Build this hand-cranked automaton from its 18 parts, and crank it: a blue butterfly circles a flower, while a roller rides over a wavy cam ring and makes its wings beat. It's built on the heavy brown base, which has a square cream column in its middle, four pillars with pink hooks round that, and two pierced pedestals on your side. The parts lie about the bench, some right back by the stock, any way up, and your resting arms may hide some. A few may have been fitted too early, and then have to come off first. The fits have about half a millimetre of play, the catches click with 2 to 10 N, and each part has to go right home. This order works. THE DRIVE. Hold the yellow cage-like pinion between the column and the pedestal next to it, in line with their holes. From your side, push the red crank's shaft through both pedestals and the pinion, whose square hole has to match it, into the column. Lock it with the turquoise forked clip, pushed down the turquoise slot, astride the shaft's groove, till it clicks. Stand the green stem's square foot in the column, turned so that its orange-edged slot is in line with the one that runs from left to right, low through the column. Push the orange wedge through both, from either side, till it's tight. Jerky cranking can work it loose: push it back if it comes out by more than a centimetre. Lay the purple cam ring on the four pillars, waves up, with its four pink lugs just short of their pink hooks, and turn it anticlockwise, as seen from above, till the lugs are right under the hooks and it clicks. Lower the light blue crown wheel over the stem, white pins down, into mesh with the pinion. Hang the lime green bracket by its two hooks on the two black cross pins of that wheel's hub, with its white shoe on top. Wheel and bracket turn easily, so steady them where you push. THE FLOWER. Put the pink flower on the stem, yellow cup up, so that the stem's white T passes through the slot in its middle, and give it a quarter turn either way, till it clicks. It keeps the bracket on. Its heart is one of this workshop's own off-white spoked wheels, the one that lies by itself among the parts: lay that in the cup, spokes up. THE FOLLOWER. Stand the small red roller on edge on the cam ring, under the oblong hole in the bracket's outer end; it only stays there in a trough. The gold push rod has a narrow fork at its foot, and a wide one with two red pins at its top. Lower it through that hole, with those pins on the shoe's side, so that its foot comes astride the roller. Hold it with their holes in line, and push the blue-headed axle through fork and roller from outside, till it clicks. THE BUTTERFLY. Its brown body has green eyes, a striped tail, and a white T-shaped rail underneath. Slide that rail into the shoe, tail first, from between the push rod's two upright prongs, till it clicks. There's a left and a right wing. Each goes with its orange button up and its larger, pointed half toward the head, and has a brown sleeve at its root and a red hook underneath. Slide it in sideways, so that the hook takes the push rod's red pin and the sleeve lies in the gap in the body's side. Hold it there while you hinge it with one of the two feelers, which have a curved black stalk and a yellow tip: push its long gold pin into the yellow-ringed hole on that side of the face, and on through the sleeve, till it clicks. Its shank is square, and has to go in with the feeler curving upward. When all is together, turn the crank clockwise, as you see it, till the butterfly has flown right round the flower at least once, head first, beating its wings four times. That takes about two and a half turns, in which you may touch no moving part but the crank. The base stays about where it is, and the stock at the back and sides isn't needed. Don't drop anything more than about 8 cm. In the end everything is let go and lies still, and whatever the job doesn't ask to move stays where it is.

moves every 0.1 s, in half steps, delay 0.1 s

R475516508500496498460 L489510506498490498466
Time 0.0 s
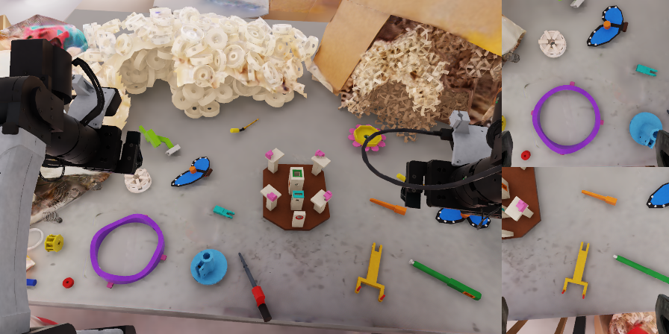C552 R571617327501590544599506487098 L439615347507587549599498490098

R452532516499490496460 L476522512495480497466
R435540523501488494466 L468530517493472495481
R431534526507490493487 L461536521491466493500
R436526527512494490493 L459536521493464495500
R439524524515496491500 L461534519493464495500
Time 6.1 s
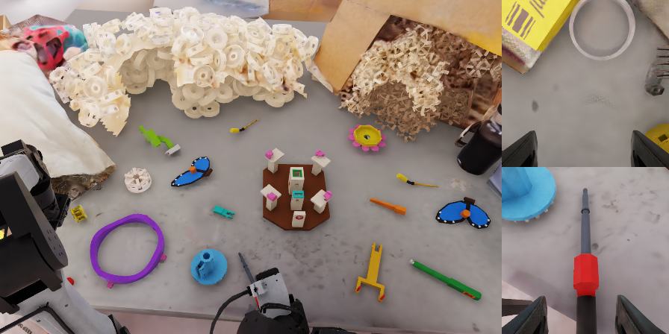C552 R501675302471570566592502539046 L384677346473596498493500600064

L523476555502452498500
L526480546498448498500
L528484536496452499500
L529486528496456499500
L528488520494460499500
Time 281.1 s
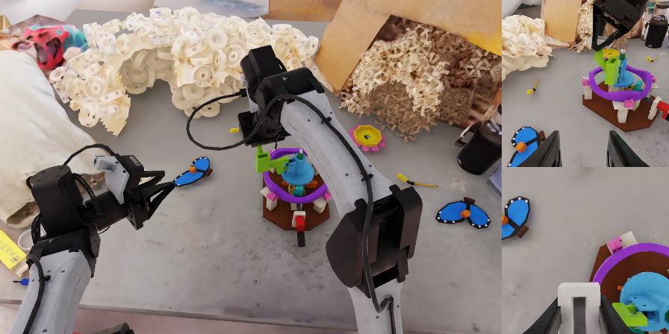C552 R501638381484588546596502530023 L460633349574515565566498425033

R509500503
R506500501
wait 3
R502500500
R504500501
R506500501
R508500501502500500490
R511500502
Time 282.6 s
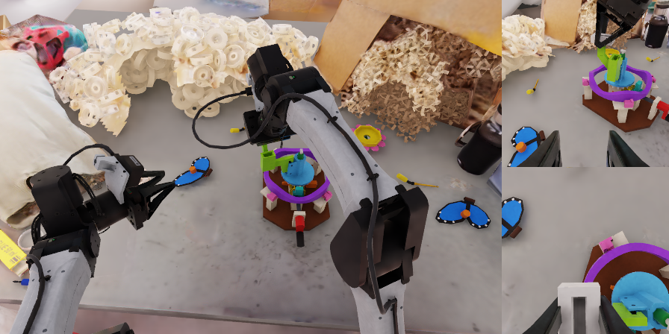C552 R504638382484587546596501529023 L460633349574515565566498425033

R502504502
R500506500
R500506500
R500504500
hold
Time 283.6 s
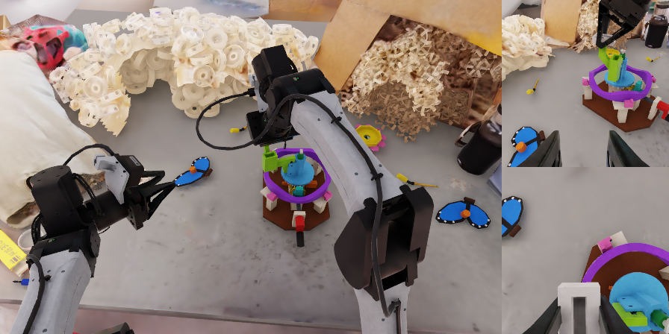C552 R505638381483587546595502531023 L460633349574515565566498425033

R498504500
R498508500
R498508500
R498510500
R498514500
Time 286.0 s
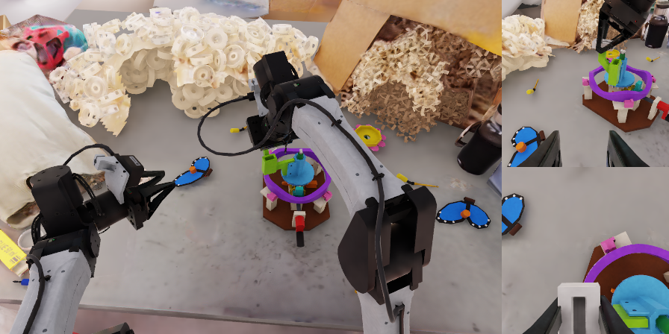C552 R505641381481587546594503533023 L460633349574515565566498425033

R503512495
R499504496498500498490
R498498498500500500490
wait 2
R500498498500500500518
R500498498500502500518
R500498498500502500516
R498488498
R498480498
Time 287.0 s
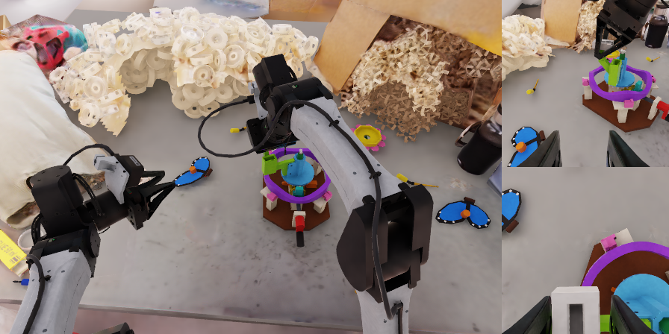C552 R505643381482588545594503533039 L460633349574515565566498425033

R498480498
R498480498
R498480498
R500482498
R500482498
R502482500
R502482500
R502482500
R500484498
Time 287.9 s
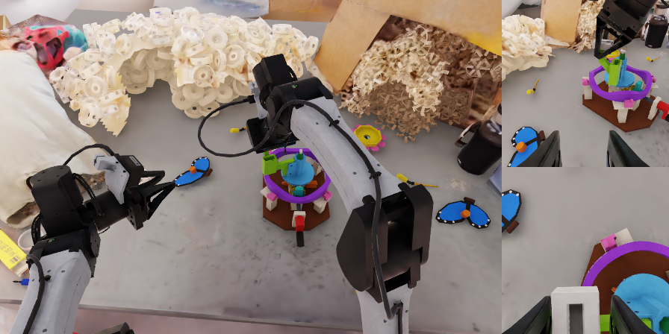C552 R505643381482587545595503532039 L460633349574515565566498425033

R500488498
R502494500
hold
R500504500
R498504500
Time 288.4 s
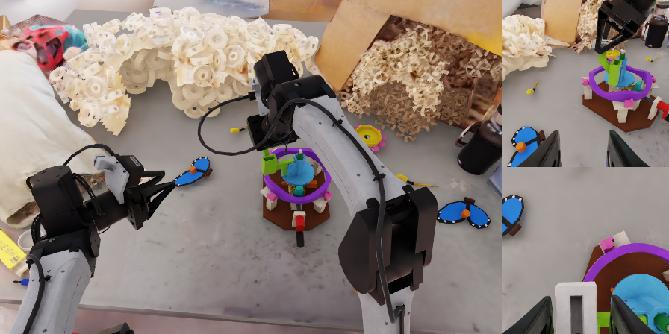C552 R505640381482587547595503532039 L460633349574515565566498425033

R498504500
R500504502
R500506502
R500506500
R498506500
R500506500
R500506500
R500504502
R500506500
R500504500
R500504500
R500506500
R498488490500498498500
R499474480
R503454471
R506432463
R526424486504508501500
R548426506506518499500
R549446514504520499500
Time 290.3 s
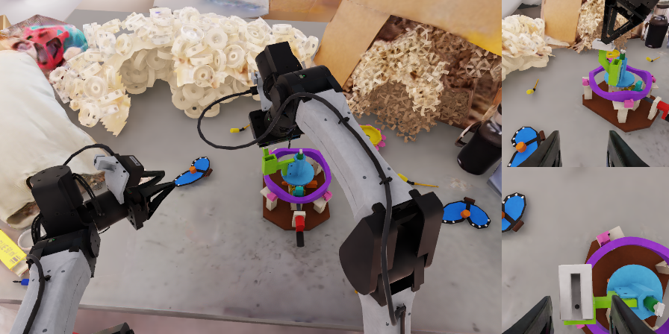C552 R507630379482585549595503530039 L460633349574515565566498425033

R564486530501528496481
R572532541493534493481
R564548546491532493490
R567544552495534495500
R573534551499536496500
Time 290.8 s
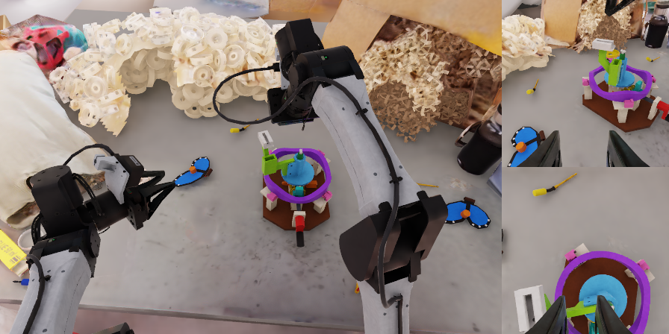C552 R519628387493584554599500513021 L460633349574515565566498425033

R569526547502534498500
R574530553504534497500
R574538553504536497500
R571540551504534497500
R574542555508534497500
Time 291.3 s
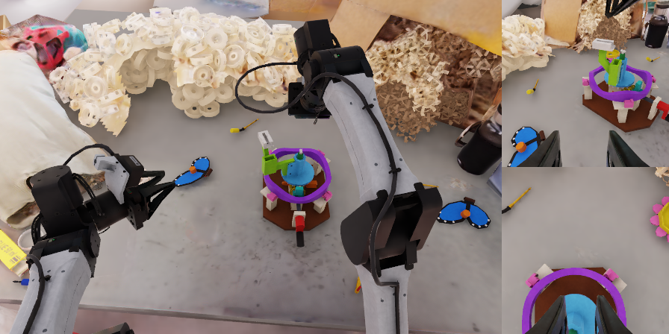C552 R532632396506583556600499492021 L460633349574515565566498425033

R576540556510534496500
R578540554512534496500
R580552554510536496500
R582562551508536497500
R579566550508534497500
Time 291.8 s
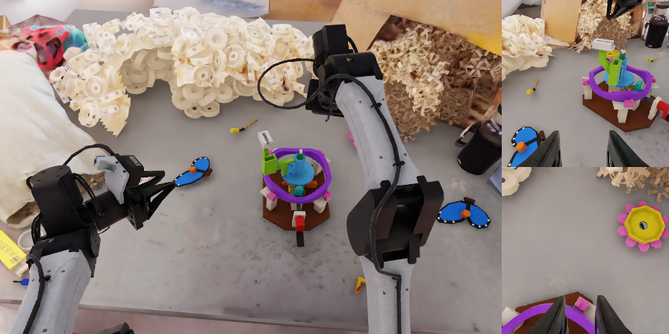C552 R547636404518579559596499472021 L460633349574515565566498425033

R580570543508534497500
R582570539508534497500
R581566537510532496500
R581568535510532496500
R582574531510532496500
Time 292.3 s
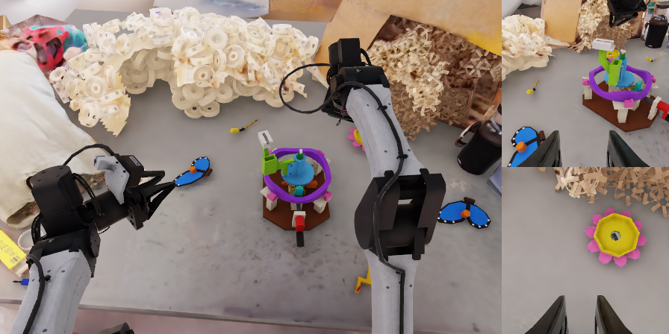C552 R562646410531576557589499454021 L460633349574515565566498425033

R580576527510532496500
R579580521510532496500
R578582517509532494500
R565570513509526494500
R556562509508522497500
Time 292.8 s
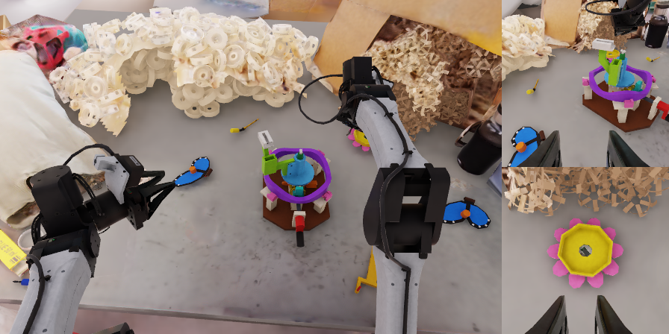C552 R576657412542573554579500439021 L460633349574515565566498425033

R548556506508518497500
R543556505508518497500
R543560503506516497500
R535546504506512497500
R532544511503510495500
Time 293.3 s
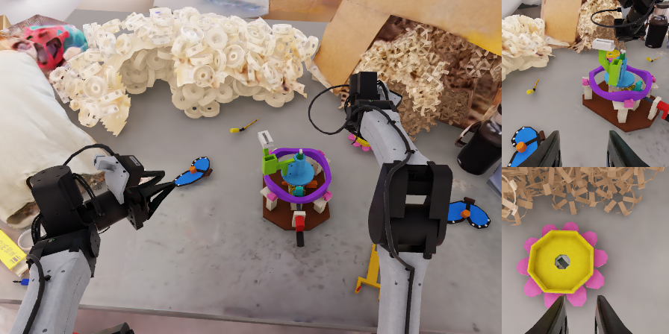C552 R582664412546571553574502433021 L460633349574515565566498425033

R527546514501508496500
R525550514499506496500
R522548512
R522536512
R523528514
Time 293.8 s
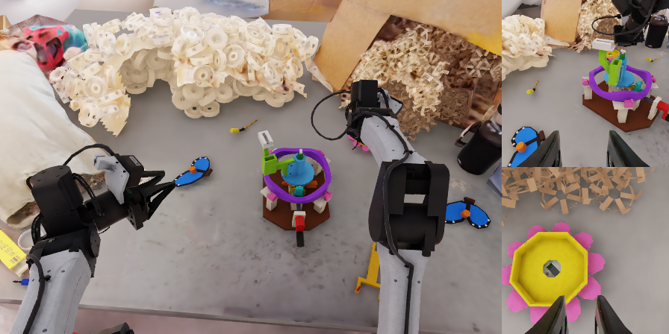C552 R585670413548571552573501431021 L460633349574515565566498425033

R523526514
R521528515
R518526511
R516522510
R512518508
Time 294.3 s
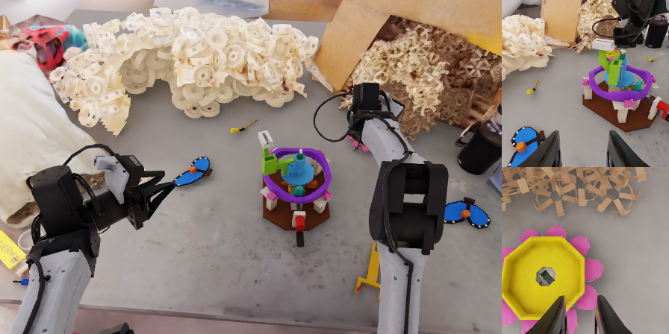C552 R587673414549570552572502430021 L460633349574515565566498425033

R512514508
R510516509
R510516509
R509516505
R508510501
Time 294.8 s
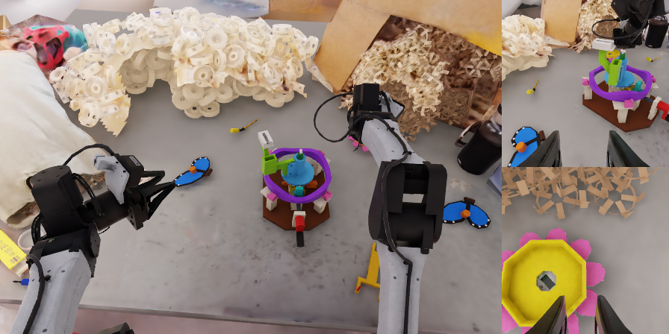C552 R588674415549570552572502430021 L460633349574515565566498425033

R506502499
R502498502
hold
hold
hold
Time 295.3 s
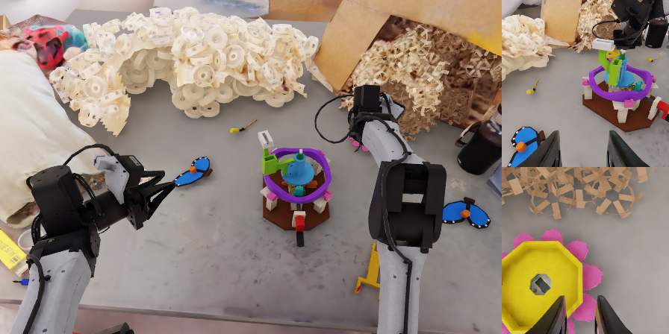C552 R588674415550569552572501430021 L460633349574515565566498425033

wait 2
R505512505
R512518512
R516524513
R516520510
R513516506
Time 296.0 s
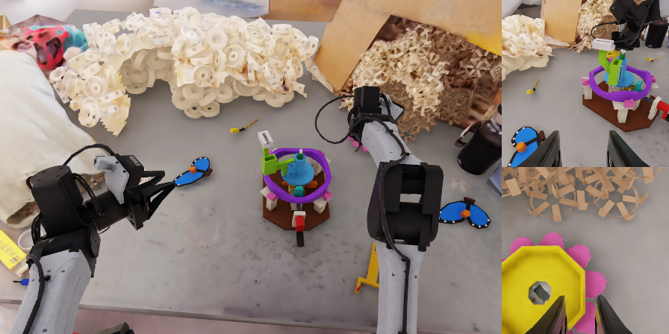C552 R590678417550570551571500430021 L460633349574515565566498425033

R510510509
R508508511
R506508509
R508510509
R508512509
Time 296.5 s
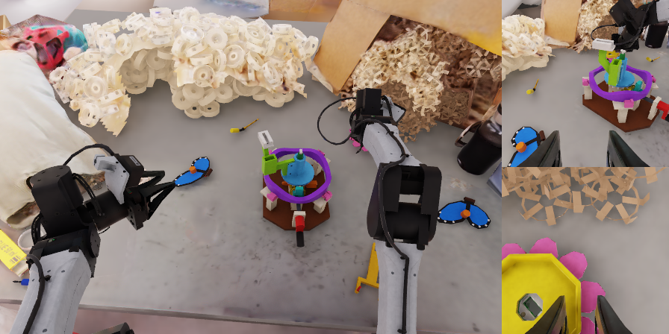C552 R592679418551569552571500430021 L460633349574515565566498425033

R505510507
R503510504
R500506500
R498504500
hold
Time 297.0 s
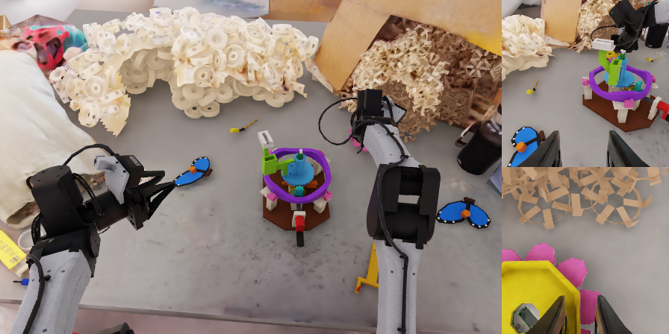C552 R593681419551569552571500430021 L460633349574515565566498425033

hold
R498504500
R498504500
R498504500500500502479
R498504500500500502479
R500504500500502502493
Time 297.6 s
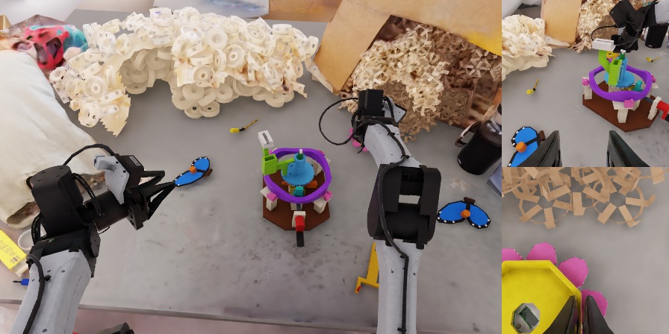C552 R593681419550569552571501430003 L460633349574515565566498425033

hold
hold
R500504498
R499504496
R500504498
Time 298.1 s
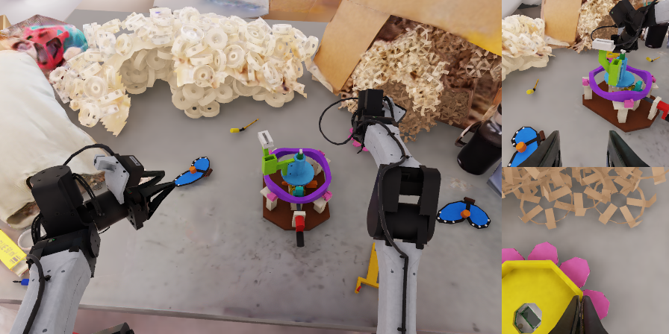C552 R593681420550569552571502430003 L460633349574515565566498425033

R500504498
R500504498
hold
R500504498
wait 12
R493482495
R487460492498498498498
R484442489
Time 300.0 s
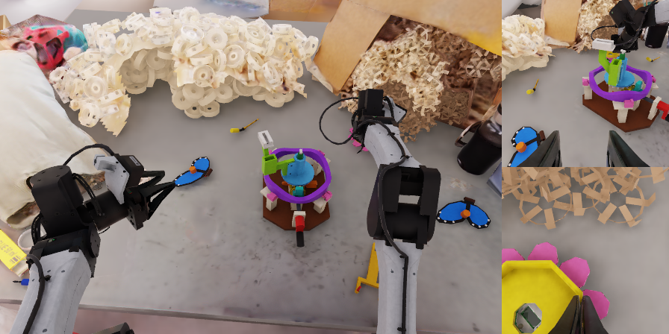C552 R593681419550570552571502429003 L460633349574515565566498425033

R487424484
R488426488
R488428492
R489428498508498499498
R490428502510498498498
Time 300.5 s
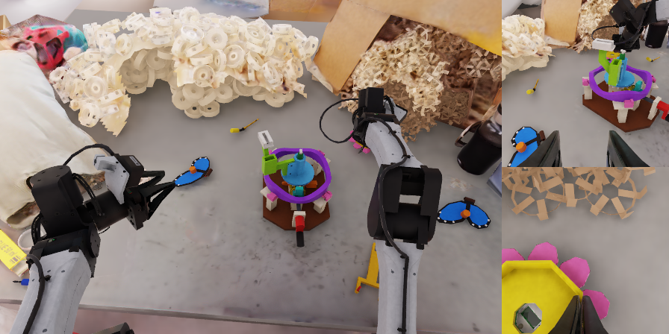C552 R593681417549572548571499429003 L460633349574515565566498425033

R490430502510498498498
R491430506512498498498
R494438511514498498498
R498456511512500498498
R501484508506500499498
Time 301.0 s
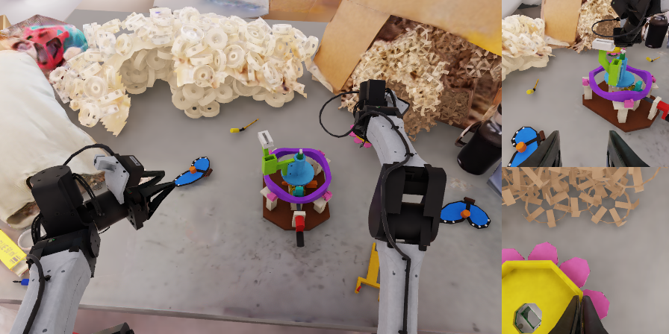C552 R591671417549571551571501430003 L460633349574515565566498425033

R503506506
R503512504
R503512504
R503512504
R503512504
R502514502
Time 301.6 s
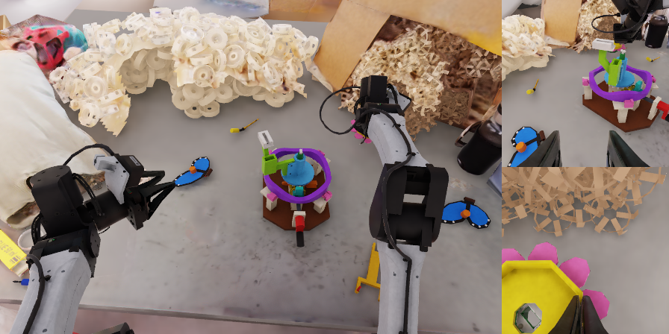C552 R591670417549570552571502430003 L460633349574515565566498425033

R502514502
R502514502
R502514500
R502512500
R502506500
hold
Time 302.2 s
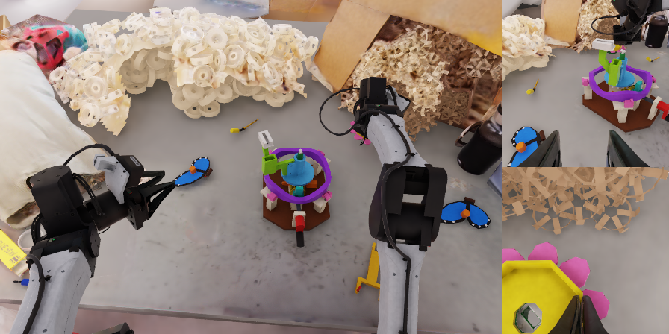C552 R591672417549570552571502430003 L460633349574515565566498425033

hold
R502496502
hold
hold
hold
hold
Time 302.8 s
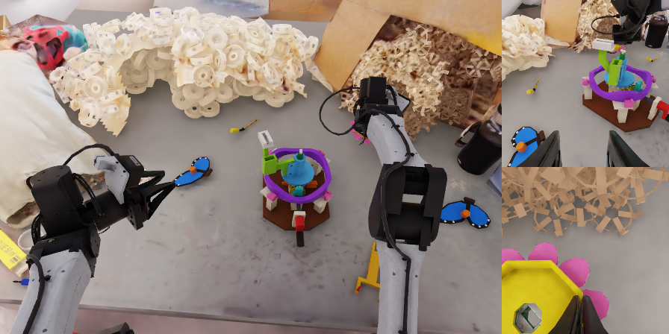C552 R591671418549570552571502430003 L460633349574515565566498425033

hold
R465476488
R432448479498502502498
R401424464
R379398453499502504498
R413394462505502503498
R436392458507506503498
R452404453507508503498
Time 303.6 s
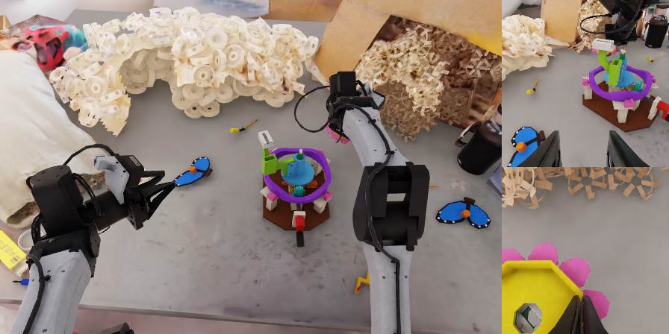C552 R570664414546572551574500432003 L460633349574515565566498425033

R454412445502510502498
R466426453502508502498
R449426450502506502498
R444426444
R440420435502506502498
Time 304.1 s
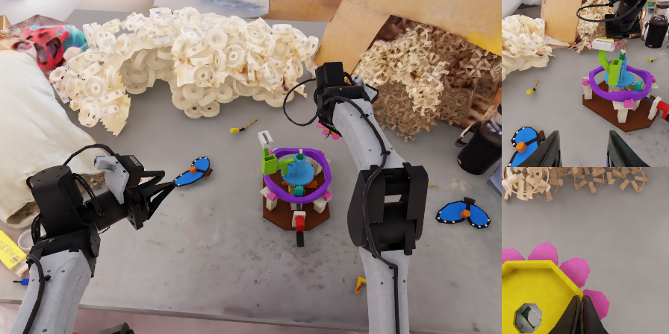C552 R563657408548573549571501430003 L460633349574515565566498425033

R457430446
R458432440
R460440432502506498498
R452440421500506498498
R463444435
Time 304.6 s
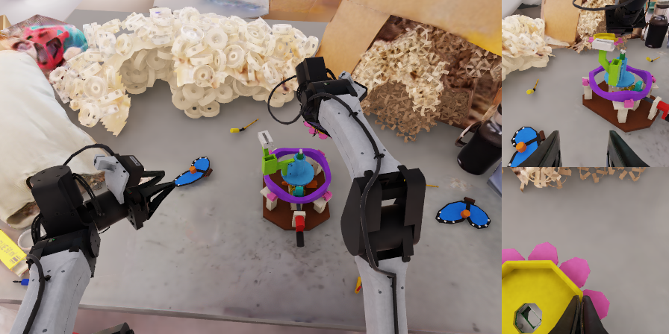C552 R552649400548573549571501429003 L460633349574515565566498425033

R461442436
R465446427502506498498
R461448413499508496498
R470452430501506496498
R472454430502504498498
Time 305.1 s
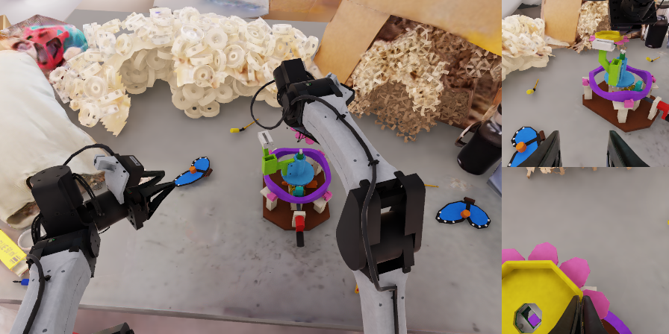C552 R542643391548572550571501430003 L460633349574515565566498425033

R483460432501506496497
R486464429501506496498
R487464435503506495498
R493468448503504495498
R498470454504504497498
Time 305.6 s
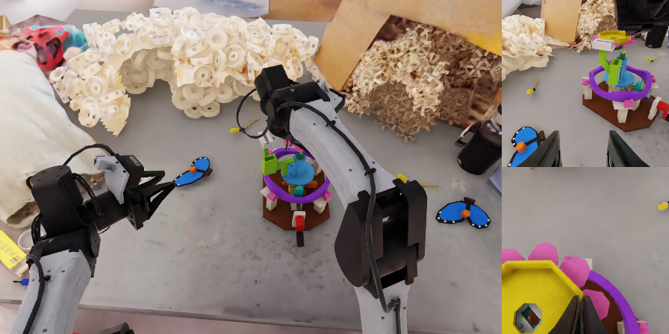C552 R536640384548572550571501430003 L460633349574515565566498425033

R505474457501504496498
R503476457
R499476458
R499478456
R501478457
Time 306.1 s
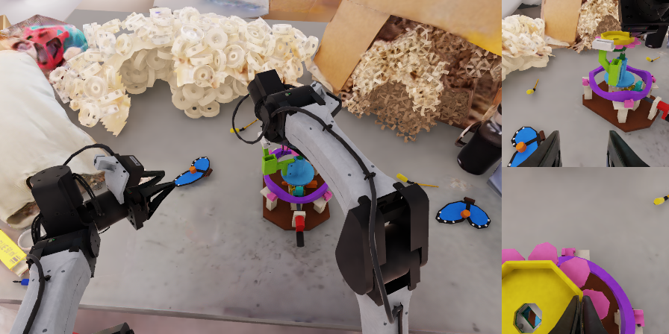C552 R535640381549571550571501429003 L460633349574515565566498425033

R506480463
R509484468
R510484472
R510484472
R508484474
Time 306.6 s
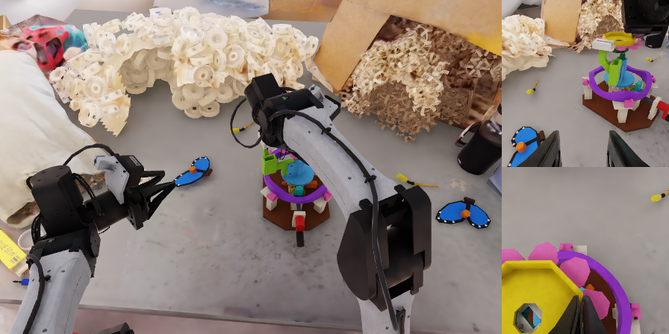C552 R534640379549571550570502429003 L460633349574515565566498425033

R508484474
R508484474
R508484474
R506484477
R508484485
R505490493
